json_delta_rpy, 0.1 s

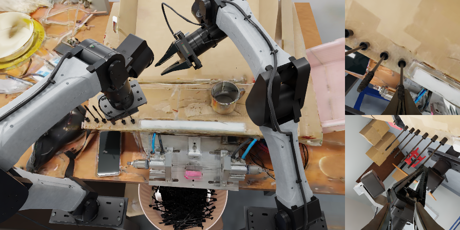R 331 74 290, -43 82 -38, -48 -56 -68, 23. L 232 162 223, 18 7 -98, 51 -86 3, 3. Camera -81 -4 778, 48 7 -87, 7 -100 -4

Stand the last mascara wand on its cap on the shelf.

{"right": {"grip": 0.25}, "left": {"position": {"x": 0.4, "y": -0.2, "z": 0.0}, "grip": 0.24}}
